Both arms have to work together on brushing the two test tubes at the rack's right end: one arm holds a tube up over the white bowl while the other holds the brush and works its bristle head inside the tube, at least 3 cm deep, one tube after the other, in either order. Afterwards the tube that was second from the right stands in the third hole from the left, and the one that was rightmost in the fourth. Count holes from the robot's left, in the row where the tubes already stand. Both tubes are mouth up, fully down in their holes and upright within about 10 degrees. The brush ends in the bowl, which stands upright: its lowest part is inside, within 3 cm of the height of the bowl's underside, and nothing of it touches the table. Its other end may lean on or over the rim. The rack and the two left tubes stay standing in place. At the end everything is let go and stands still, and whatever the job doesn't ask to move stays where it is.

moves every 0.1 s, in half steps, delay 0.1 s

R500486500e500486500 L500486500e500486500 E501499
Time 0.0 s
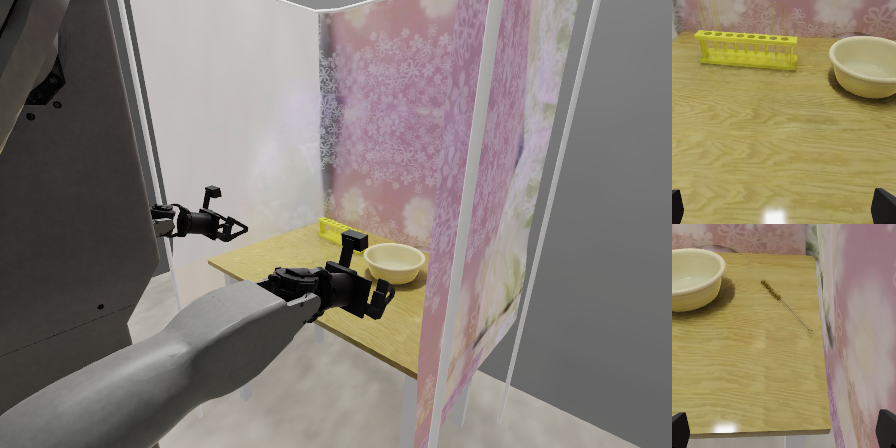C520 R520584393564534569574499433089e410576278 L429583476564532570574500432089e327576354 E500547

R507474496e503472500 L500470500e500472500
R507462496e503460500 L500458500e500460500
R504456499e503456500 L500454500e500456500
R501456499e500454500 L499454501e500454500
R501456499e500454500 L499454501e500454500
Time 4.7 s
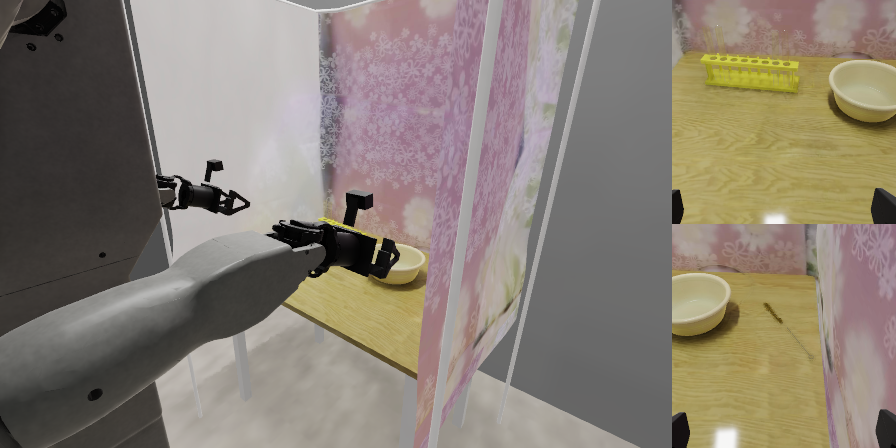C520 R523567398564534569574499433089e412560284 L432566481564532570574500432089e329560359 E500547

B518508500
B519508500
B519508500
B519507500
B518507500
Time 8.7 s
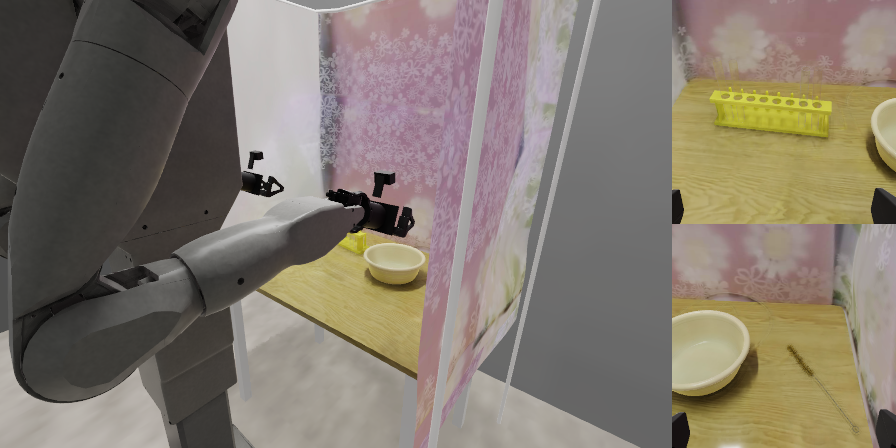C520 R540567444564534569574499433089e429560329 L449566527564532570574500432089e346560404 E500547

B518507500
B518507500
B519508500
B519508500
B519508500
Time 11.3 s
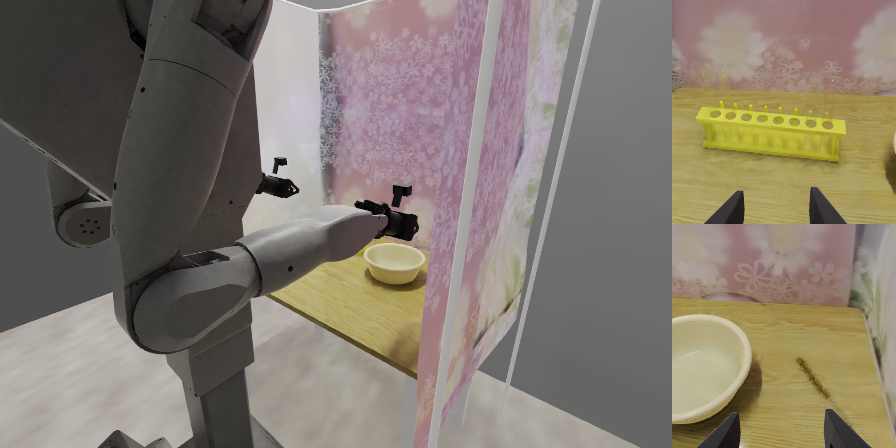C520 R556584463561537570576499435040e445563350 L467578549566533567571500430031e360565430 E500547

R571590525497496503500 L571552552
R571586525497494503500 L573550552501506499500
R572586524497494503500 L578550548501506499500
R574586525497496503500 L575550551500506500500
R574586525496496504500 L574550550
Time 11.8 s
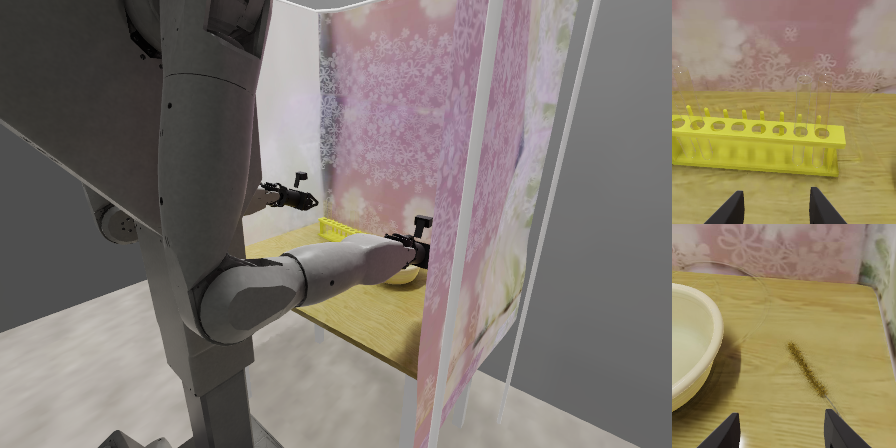C520 R572608469557541571578499438040e461567359 L484593561568534565569500427031e373569446 E500547

R572586527496496504500 L574550550500504500500
R572584527497496503500 L576552550500506500500
R571584528497496503500 L579550547500506500500
R566578526497496503500 L571544547501504499500
R564568523497496503500 L566538543501504499500
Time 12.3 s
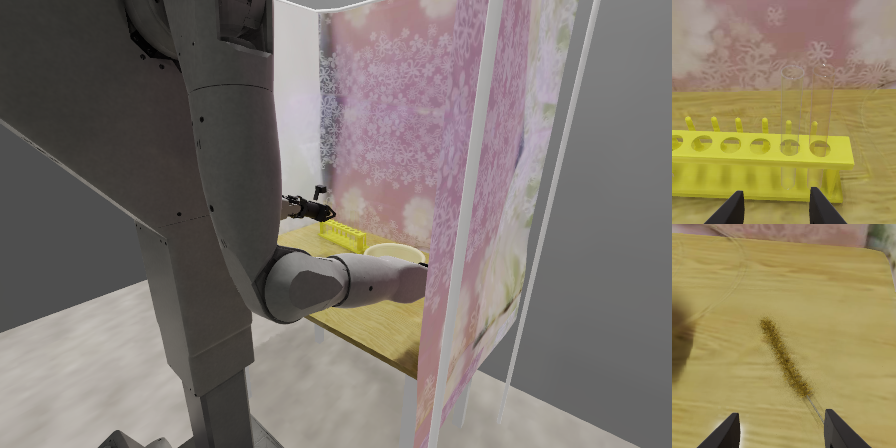C520 R588632475553545572581500441040e478568373 L501608573571534562566500425031e388569460 E500547

R554552522 L555532531
R546540518499498501500 L545524527500504500500
R530528513 L533514519e523488538
R522516510 L523506514e514490531
R512504505 L511500509
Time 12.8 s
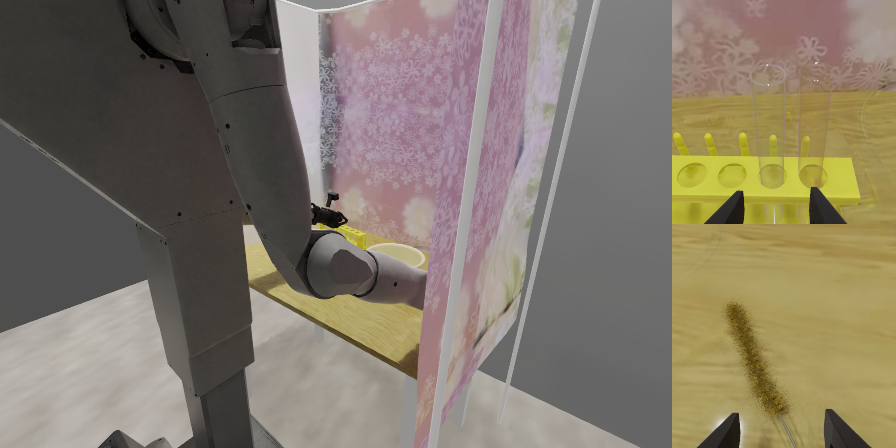C520 R597643478551546572581501442040e490566384 L512615576574534559562499422031e398567469 E500547

L497498511
L495496507
L497496505
L497496505
L497496505
L498494504
L500494503
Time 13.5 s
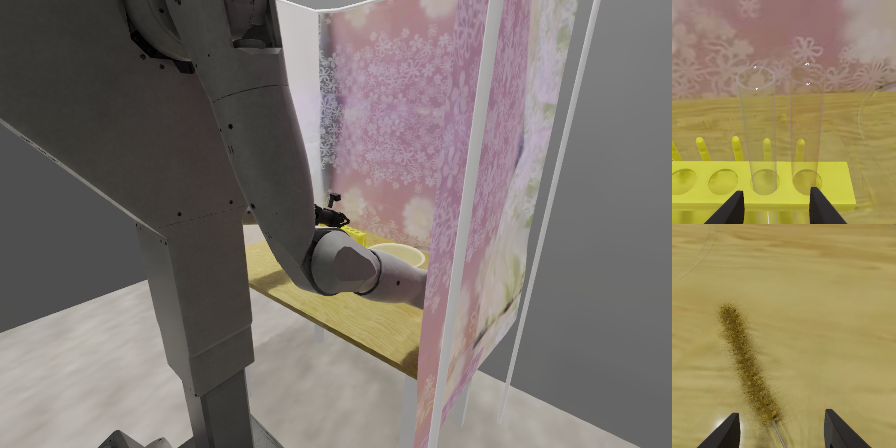C520 R598643478551546572581500442040e492565385 L512615578573534559563500422031e399566471 E500547

L500496500
L500496500
hold
hold
L500496500
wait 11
L500496500
R502504511500498500500 L511496512
R507510523500496500500 L518496524
R511512530500496500500 L525492531
R514506533500496500500 L528486534
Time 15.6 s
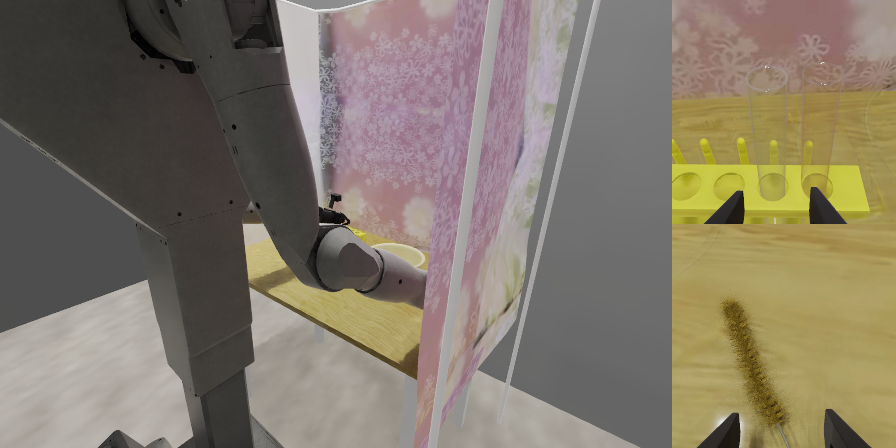C520 R599646481550547573583500444040e495564389 L513616581572535560564501423031e401565474 E500547

R512506532 L527488530
R510506526501496501500 L523492525
R507504520 L519494518
R504502513 L512496508
R501504507 L513496502
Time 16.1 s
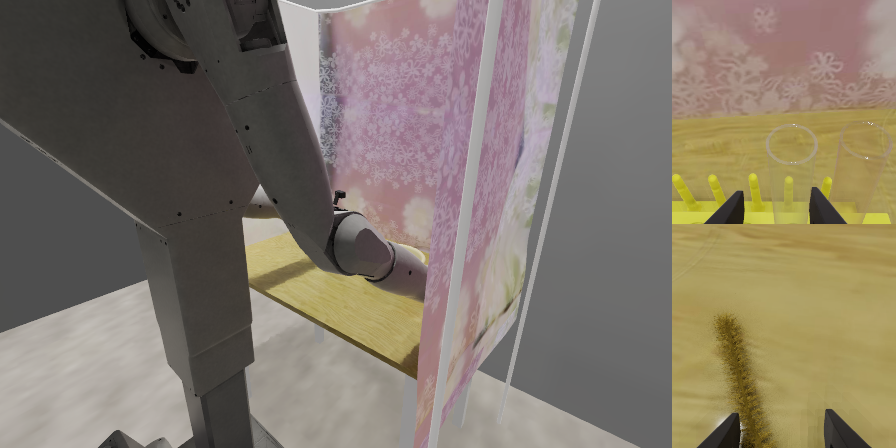C520 R602648486548547574584500446040e501561396 L517615588572534560564501423031e406563480 E500547

R497510503 L513496499
R496514504 L514496501
R494514505 L517494501
R495512507 L517494501
R495508507499500501460 L511494498500500500470
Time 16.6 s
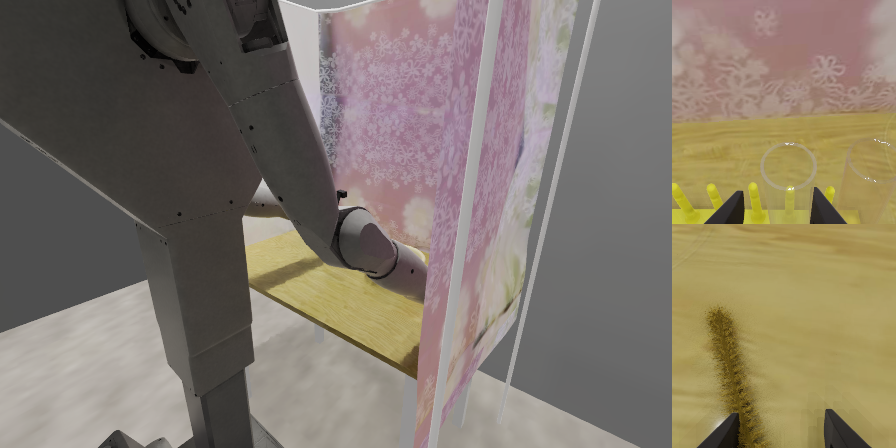C520 R603650486548545575584500446040e503560399 L519615589572534560564501423031e408562481 E500547

R493506504499500501460 L509496495500500500470e497496508
R494506500499502501475 L506498495499500501483e495496507
R496504496499502501493 L504498496499502501484
R496502498499500501493 L503496497500502500484
R496502498499500501493 L503496497
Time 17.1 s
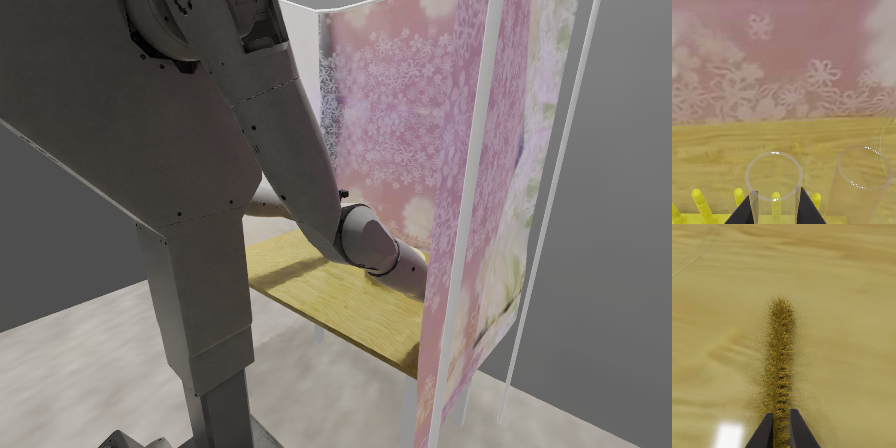C520 R603650487548546575585500447008e504559400 L520615589572534560564500423017e408561482 E500547

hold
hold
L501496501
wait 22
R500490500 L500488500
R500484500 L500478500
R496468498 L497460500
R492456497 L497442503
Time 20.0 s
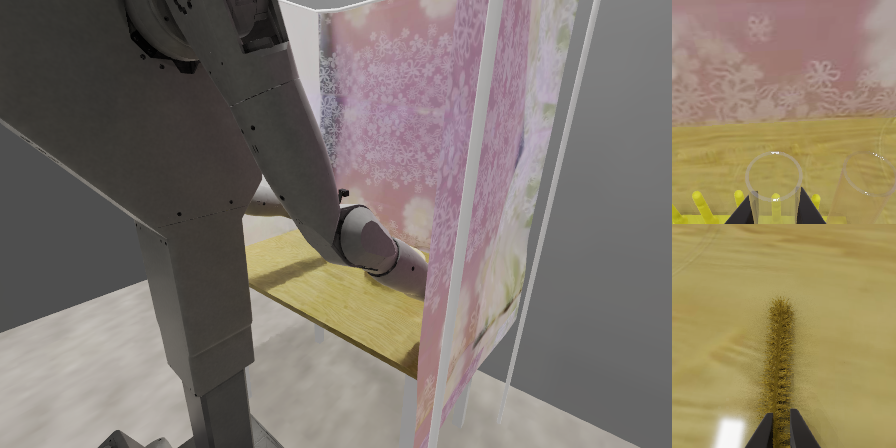C520 R602649488547548574585500447008e501560398 L521612589572535560564500423017e408562482 E500547

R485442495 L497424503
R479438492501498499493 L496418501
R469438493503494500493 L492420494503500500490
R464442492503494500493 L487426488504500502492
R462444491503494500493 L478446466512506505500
